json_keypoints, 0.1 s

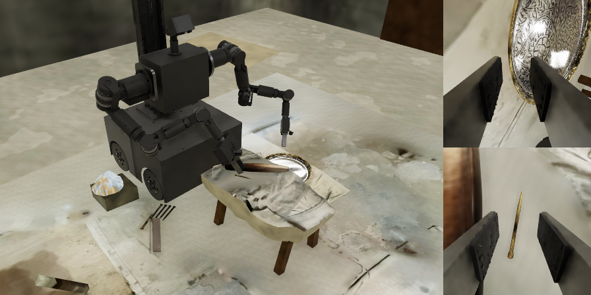R 519 -42 346, 54 26 -80, 50 -86 6, 34. L 268 587 71, 42 -45 -79, 53 -58 61, 24. Camera 1510 -1046 1425, -62 55 -56, 67 75 0
{"right": {"points": [454.9, -73.1, 442.5, 505.8, -19.1, 344.4, 533.1, -65.7, 347.9]}, "left": {"points": [218.0, 640.9, 165.9, 279.6, 574.2, 84.4, 256.4, 599.7, 57.7]}}

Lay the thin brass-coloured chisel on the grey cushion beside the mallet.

{"right": {"points": [449.4, -79.5, 453.6, 500.0, -24.9, 355.6, 527.3, -71.6, 358.7]}, "left": {"points": [218.0, 640.8, 165.9, 279.7, 574.0, 84.6, 256.3, 599.8, 57.5]}}
